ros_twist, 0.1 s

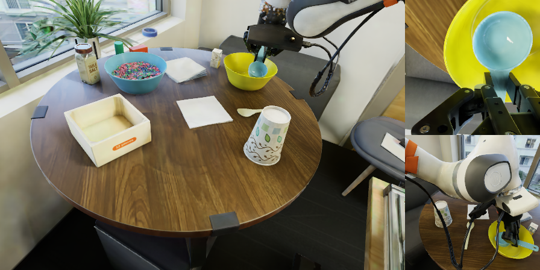R 617 -232 83, 14 -38 -91, 94 35 0, 22. Camera 423 511 400, 33 -67 -67, -85 -51 10

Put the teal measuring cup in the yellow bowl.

twist: {linear: {x: 0.002, y: 0.004, z: -0.029}, angular: {x: 0.00, y: 0.00, z: 0.00}}
gripper: {position: 0.000}
